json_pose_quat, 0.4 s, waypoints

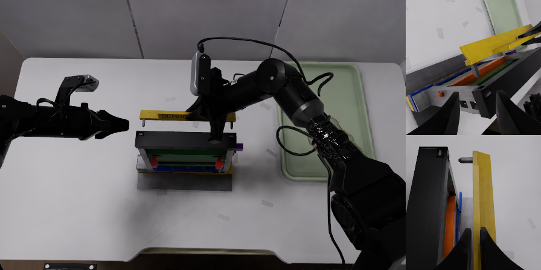R 355 27 245, 0 72 -70, 100 0 1, 6. L 321 179 253, 24 -74 -63, -33 -67 66, 31. Camera 32 2 929, 37 0 -93, 2 -100 1
{"right": {"position": [0.355, 0.027, 0.245], "rotation": [0.272, -0.650, -0.653, -0.277], "gripper": 0.006}, "left": {"position": [0.321, 0.179, 0.253], "rotation": [0.389, 0.897, -0.108, 0.179], "gripper": 0.031}}

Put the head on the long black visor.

{"right": {"position": [0.354, 0.029, 0.248], "rotation": [0.267, -0.649, -0.655, -0.280], "gripper": 0.000}, "left": {"position": [0.313, 0.197, 0.233], "rotation": [0.425, 0.895, 0.041, 0.132], "gripper": 0.030}}
